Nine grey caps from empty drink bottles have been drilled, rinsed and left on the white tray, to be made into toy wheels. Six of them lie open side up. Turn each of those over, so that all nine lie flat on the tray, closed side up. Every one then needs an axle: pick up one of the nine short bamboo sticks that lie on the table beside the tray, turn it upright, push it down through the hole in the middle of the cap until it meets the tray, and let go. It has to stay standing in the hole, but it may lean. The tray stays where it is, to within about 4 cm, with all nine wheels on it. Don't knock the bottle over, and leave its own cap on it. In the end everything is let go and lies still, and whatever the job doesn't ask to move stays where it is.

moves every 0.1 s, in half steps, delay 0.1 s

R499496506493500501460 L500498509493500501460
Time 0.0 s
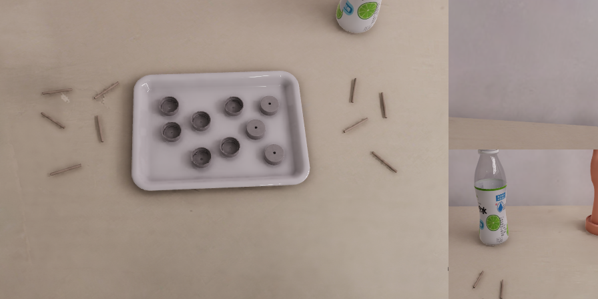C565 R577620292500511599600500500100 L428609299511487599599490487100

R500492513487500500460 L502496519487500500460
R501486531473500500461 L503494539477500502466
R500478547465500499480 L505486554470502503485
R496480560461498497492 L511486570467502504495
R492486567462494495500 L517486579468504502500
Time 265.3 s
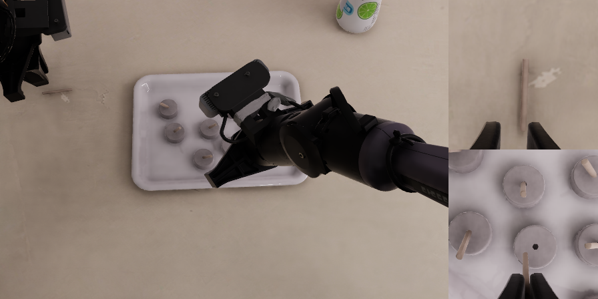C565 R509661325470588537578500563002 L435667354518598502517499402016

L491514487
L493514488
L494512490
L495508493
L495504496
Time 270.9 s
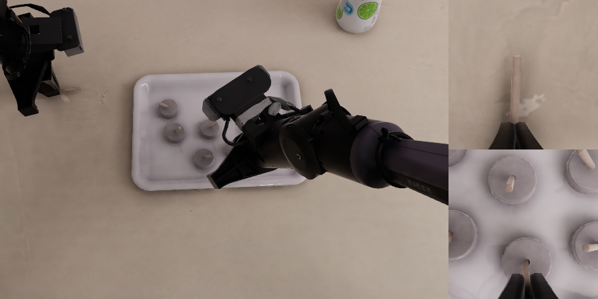C565 R510666326471588537578500562002 L439672351518598501518498402002

R498500504502500501510 L557446510524488496498
R498500504502500501506 L569454509527486495498
R500490500 L579460511531484491498
R502480496 L582462510533484487498
R504472495 L578466509533484487498
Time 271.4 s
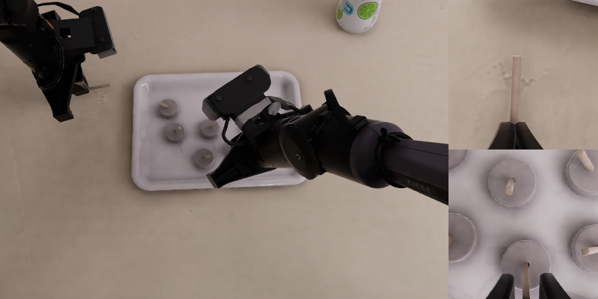C565 R510666327471588537578500562012 L454668348520597513523508403002

R515458496496504500500 L579464502534482485498
R528450498489506499500 L579462498535482482498
R535446501486510498500 L577460497534482481498
R538454509479510503500 L575458492534482476498
R539466512472512507500 L574454484533482474498
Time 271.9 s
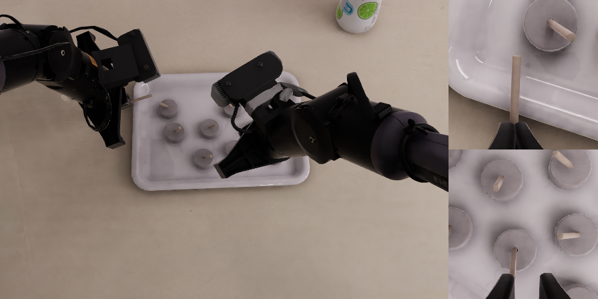C565 R514659327472590533581503559012 L470668343526592530532521408002

R536474513472510509500 L566452487532484475498
R521474508472504513511 L562448481532482471498
R508476502470498517511 L563444475532482466498
R500482496473496516506 L552444480530486470498
R485476489473492520500 L548440474529486467498
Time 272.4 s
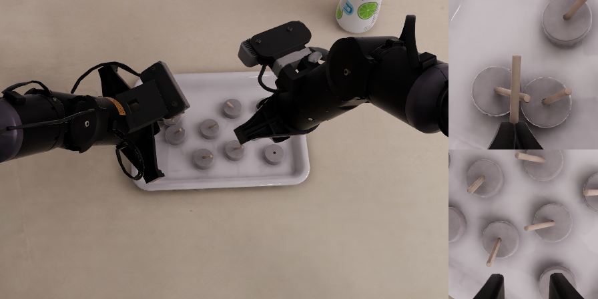C565 R518654329465592517582522553022 L482666333535582545543529414002

R475470483474486523500 L545436466529486463498
R475472483479486521500 L539438474525488466498
R467466480482482523500 L535434468524492463498
R458460476483478525500 L532430460526492459498
R466464479485482522500 L527434471522492464498
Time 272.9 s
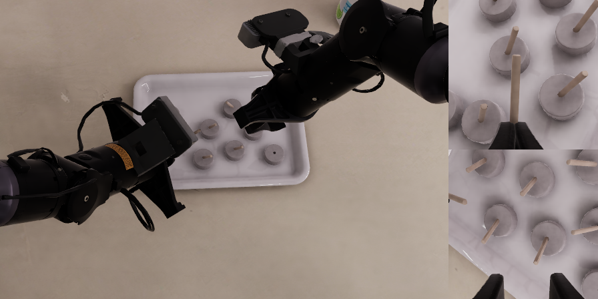C565 R511649327451587502573540556022 L488661322545569557554529421002

R459458474486478524500 L525434472522494464498
R456454472486476529500 L519432474520494463498
R467462477490480522500 L515440483517494468498
R467474471489480519500 L512444493515496474498
R469486467488482516500 L512448499513496477498
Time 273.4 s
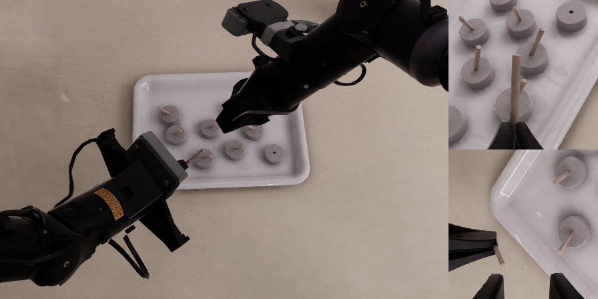C565 R503642323438578490558554561022 L490657314553557562559528424002

R469492467489484515500 L511450501510496478498
R474498467490486511500 L510454507509496482498
R477502469493488505500 L510458511507496486498
R483504472494490504500 L511460514508498488498
R488508474493494501500 L511462514508498488498
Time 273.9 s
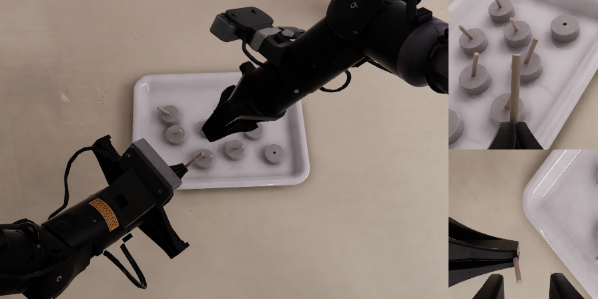C565 R498642319435574483551560562022 L490655313555554564560527425002

R488510479493496501500 L511462514508498488498
R489512481495496502500 L511462514508498488498
R489512486 L509468513507498490498
R488514488 L508476511504498491498
R491508491 L506484510503500495498
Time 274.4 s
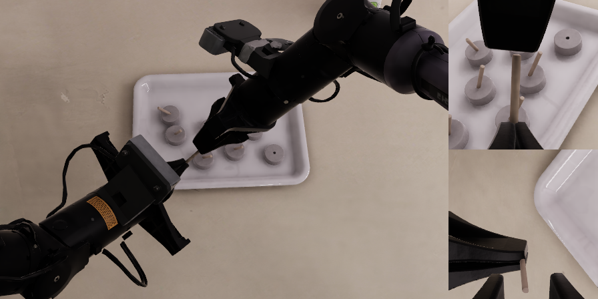C565 R496645316435573480550561562022 L491652314557550565562526426002

R495504493 L504490506
R497500492 L503496504
R499500493
R499500493
R498498495
